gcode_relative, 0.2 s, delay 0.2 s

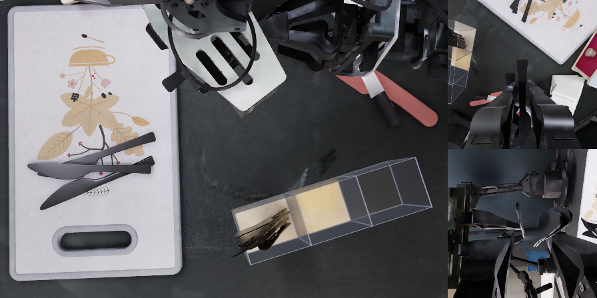R 30 -50 221, 13 99 0, -1 0 -100, 33. L -1 15 238, 0 -1 -100, 78 62 0, 10. Camera -116 -2 709, 7 -2 -100, 0 -100 2

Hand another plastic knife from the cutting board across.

T1 G91 G1 X0.0 Y0.0 Z0.0 A0.0 B0.0 C0.0 S0.0
T2 G91 G1 X-0.3 Y-3.7 Z0.1 A0.0 B0.0 C0.0 S2.3
